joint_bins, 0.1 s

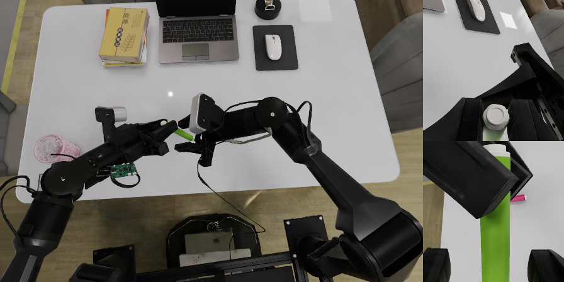R joints 25 101 -82 65 54 -77, 314 51 231, 3 87 -49, 98 -13 -17, 43. L joints -16 80 -61 -63 41 30, 327 80 274, 55 -71 -43, -41 -68 61, 13. Camera 160 -1 748, 26 -3 -97, -8 -100 1

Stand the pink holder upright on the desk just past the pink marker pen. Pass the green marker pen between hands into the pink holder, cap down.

121 123 129 127 135 129 124 128 128 128 128 128 128 1
